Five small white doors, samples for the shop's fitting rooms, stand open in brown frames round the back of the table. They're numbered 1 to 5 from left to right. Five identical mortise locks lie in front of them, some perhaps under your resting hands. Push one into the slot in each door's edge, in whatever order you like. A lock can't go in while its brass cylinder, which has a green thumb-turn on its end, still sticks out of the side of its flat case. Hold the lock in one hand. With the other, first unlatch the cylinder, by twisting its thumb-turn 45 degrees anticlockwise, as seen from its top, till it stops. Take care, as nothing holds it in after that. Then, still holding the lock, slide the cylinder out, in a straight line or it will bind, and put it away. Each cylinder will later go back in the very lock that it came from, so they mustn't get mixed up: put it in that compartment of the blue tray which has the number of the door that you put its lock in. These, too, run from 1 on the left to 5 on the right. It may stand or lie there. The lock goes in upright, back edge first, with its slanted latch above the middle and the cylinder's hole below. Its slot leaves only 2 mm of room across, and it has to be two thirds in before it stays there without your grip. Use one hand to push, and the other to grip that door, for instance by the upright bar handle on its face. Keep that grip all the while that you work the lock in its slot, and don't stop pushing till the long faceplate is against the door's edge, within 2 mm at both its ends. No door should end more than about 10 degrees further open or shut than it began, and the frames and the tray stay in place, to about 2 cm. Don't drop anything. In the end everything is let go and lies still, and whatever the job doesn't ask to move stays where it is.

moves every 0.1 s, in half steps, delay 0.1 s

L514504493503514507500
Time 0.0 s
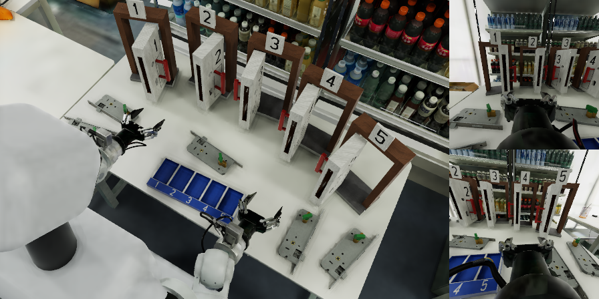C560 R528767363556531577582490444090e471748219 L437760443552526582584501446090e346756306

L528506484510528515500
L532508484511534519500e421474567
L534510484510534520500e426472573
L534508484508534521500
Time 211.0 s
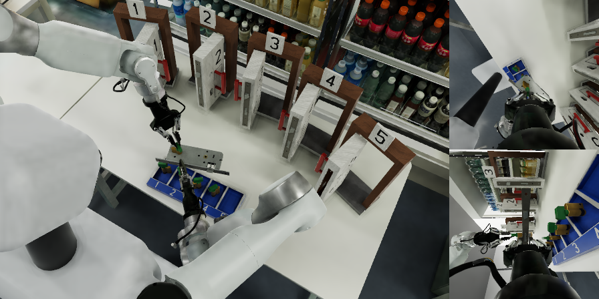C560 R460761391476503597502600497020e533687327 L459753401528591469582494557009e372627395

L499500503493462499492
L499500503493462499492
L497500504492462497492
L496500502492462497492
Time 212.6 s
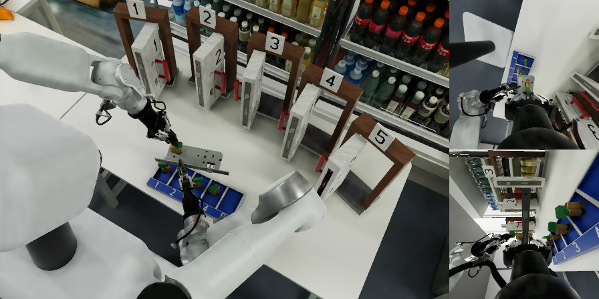C560 R460761391476503597502600497020e533687327 L458750401547588489520501598009e353627392

L501484502
L501484502e500488491
L503482501e500488491
L499484498501502502492
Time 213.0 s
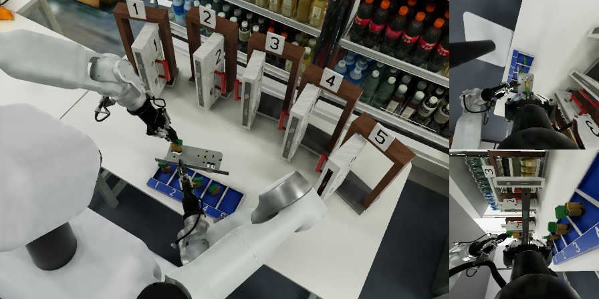C560 R460761391476503597502600497020e533687327 L458747401548587489521501598009e353626391

L497488499
L500492500
hold
hold
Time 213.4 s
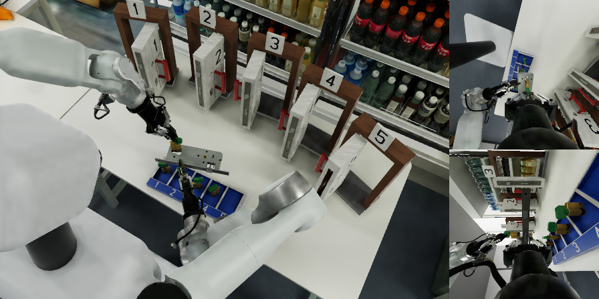C560 R460761391476503597502600497020e533686327 L458745402547588489521501598009e353625390

hold
R517500498486504509490 L505500493
R534500497472510516490 L513500489
R541490489468514517490 L517502485
R538486482471512518490 L515504484
R534484475474514524490 L515504484500502500492
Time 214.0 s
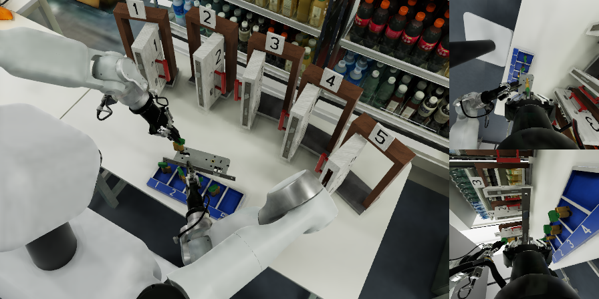C560 R466762390482520596491597478020e537678323 L461745400547588489521500598009e355624390

R540484472474514524490 L515504486
R537486467475514527490 L515504486
R540482468478516528490 L515504484
R538488464479514530490 L515506484
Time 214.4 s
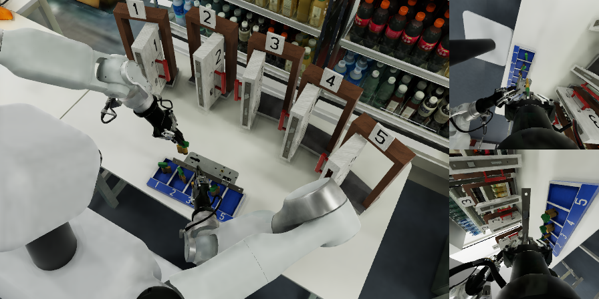C560 R474760384487535593471588462020e543666312 L464745398547587489522500598009e358624391

R539486466483514530490 L516506483
R544488468484516532490 L517508485
R543490468485514534490 L517510485
R542490473487514533490 L517512485
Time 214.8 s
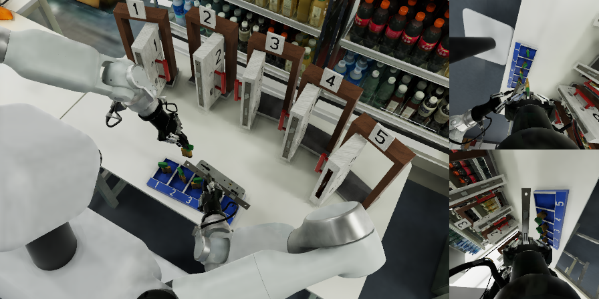C560 R481758376486545588448572455020e548658296 L467746395547587489522500597009e361624391

R543492475487514533490 L517510485
R541492478490514534490e510486400 L517510485
R542490482492514535490e508492401 L518510487
R543494484493514537490 L519510484
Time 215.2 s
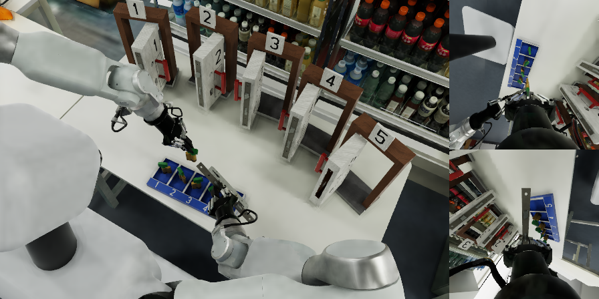C560 R489758371482549585428552455020e550653277 L470747393547588489522500597009e365624392

R542494486492514535490 L520508486
R542496486492516535490 L518508487
R540494490493516537490 L518508487
R538496491493514537490 L520508486
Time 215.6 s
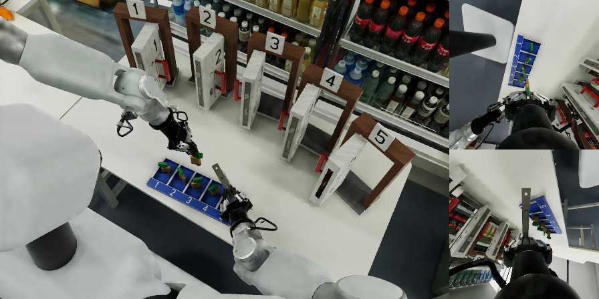C560 R497758367478550584413528460020e550653262 L474749390547588489522500597009e369624393

R537496493495514536490 L520508486
R537496493495514536490 L518508487
R534496492495514536490e493526439 L518508487
R533496495496516533490e494532436 L520508486
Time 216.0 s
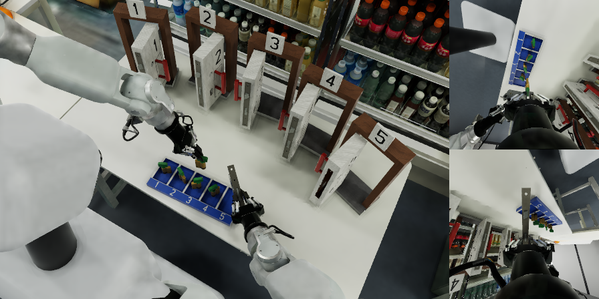C560 R503758365473549583405502469020e549654253 L478750388547588489522500597009e373625394

R533496495497518535490 L520510486
R529496495495516536490 L520510486
R529498495497516535490 L518508487
R527496496497516535490e494526465 L520508486
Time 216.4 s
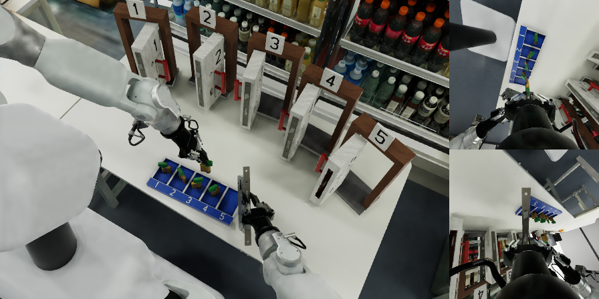C560 R510758364472546584405476481020e548659243 L481751385547588489522500597009e377626395

R526498494496516538490 L520508486
R525496497499516536490 L517510485
R524498495499516534490 L518510487499498498492
R513498496499510521490 L512508492
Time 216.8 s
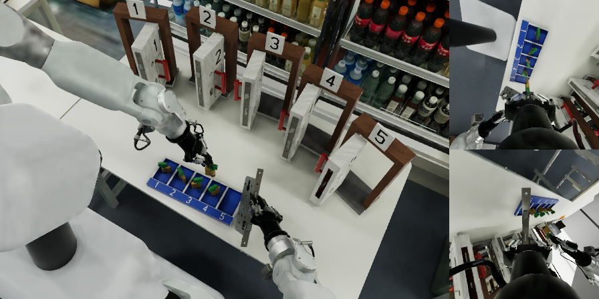C560 R515759362471541586413452494020e547664238 L485753383547587489522500598009e381626395

R511494499502508517490 L509506491
R509494500500510522490 L510506493
R513496498500510522490 L513506489
R504492500502506514490 L508504494
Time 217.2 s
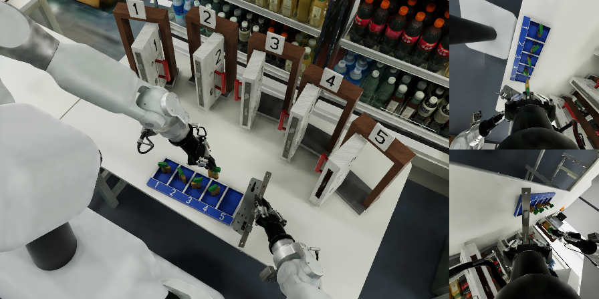C560 R518759362472539588420440501020e546666236 L487754381548587489522500598009e384627395

R506494499501506515490 L508504494
R506494499501508521490 L511506495
R511494499501512521490 L512508492
R506496499501508515490 L508506494
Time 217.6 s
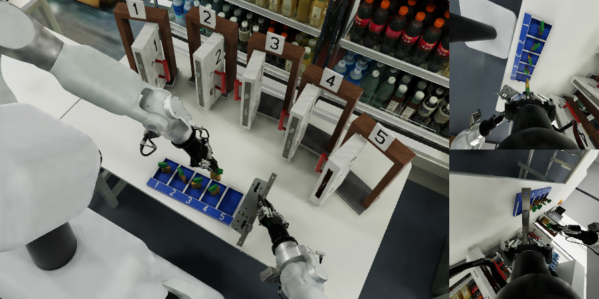C560 R521759361473536589428431507020e546667234 L489754380548587489522500598009e386627395

R498494501503500505490 L503502496
R496492502
R495490504
R495490504
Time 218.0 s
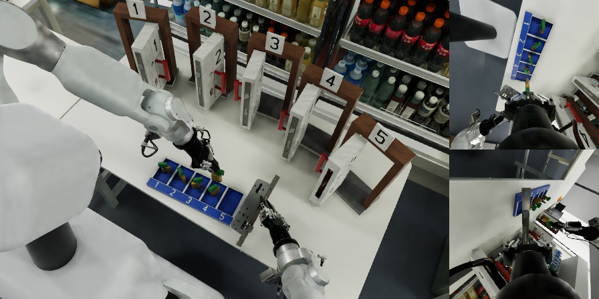C560 R521760361473536589431428508020e545668234 L489755379548587489522500598009e387628396

R495490504
R496492502
R496494502
hold
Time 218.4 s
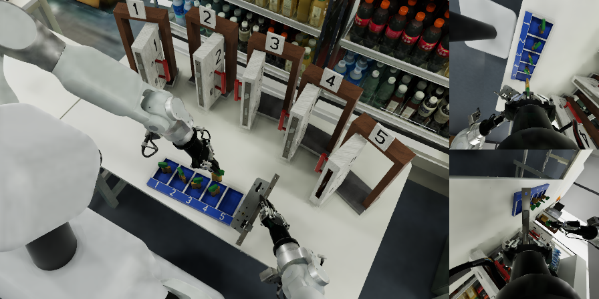C560 R521759361473535590431428507020e545668234 L490755379548587489522500598009e387628396

hold
hold
R510502497499508516490 L507506497
R518502496497516530490 L514510491
R523506493499520534490 L516512488
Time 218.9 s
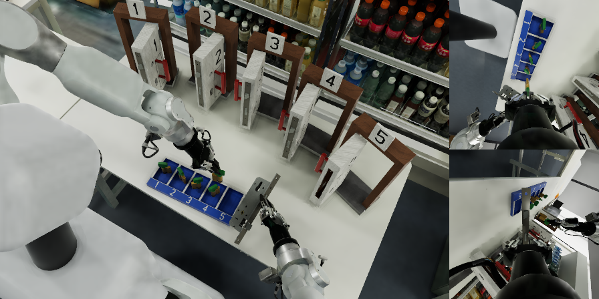C560 R522758361474533591438422510020e545669233 L490755379548587489521500598009e387628396

R522506491499518534490 L516512488
R520508490499518534490 L515514490
R522506494499518534490 L515516490e513526514
R519506493499518534490 L515516490e510530517
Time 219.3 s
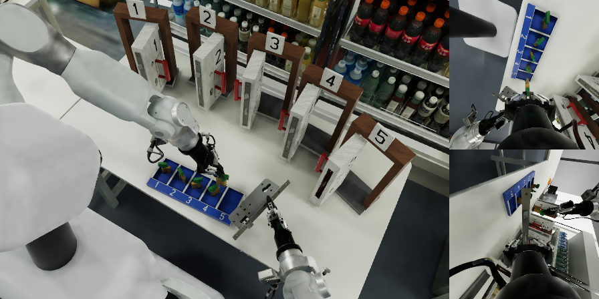C560 R526759360479528594461410518020e545671231 L493758377548587489521500598009e391630396

R521504492500520533490 L516514488
R518506491501520535490 L515514490
R514506493501518535490 L515514490
R516506492503520534490 L512518492501500502492e511530513
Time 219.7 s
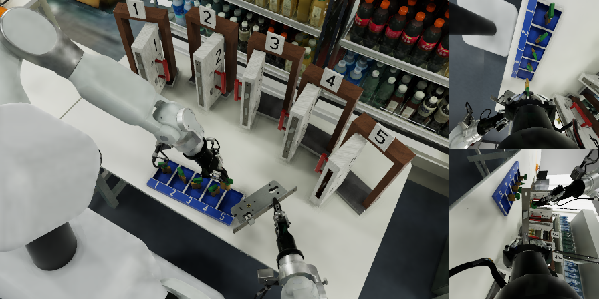C560 R531759359486523596487403521020e544674229 L496761375548587489521500598009e394635399

R516506492503520534490 L510520493e506536517
R512508492501518535490 L507520492
R513504494503520534490 L505520497
R510504493505520533490 L506522499
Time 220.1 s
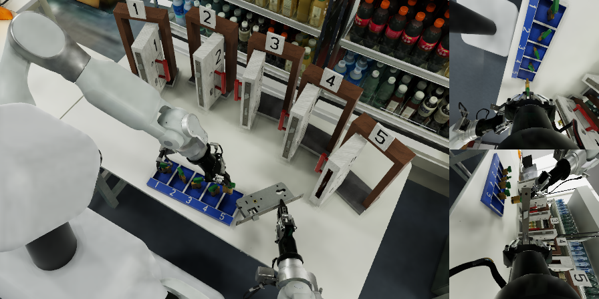C560 R535760358497519598514403519020e543678227 L498765373547587489521500598009e396640401

R507504492505520533490 L505526497e508532512
R510504493505520533490 L505526497e504536513
R506502495506518535490 L506522495
R506502495508520534490 L505520497
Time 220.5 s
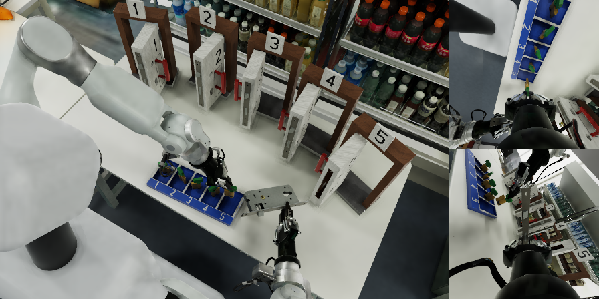C560 R539761357508517598539409512020e541681225 L499769373547588489521500598009e397645402

R507502497508522531490 L505520497
R507502497508522531490 L502520499501502502492
R510498497509522533490 L498518501e500528509
R508496498511520532490 L498518501e494530512
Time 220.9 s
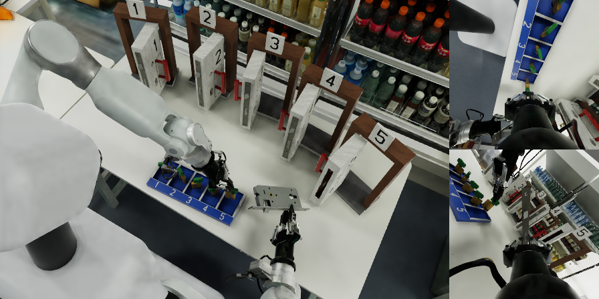C560 R542762355521516596560420500020e539687222 L500773372547588490522500598009e399648403

R506496499510520531490 L499516498
R508496498510522531490 L501514502
R509494500512524530490 L501514502
R509496500512524530490 L501516502
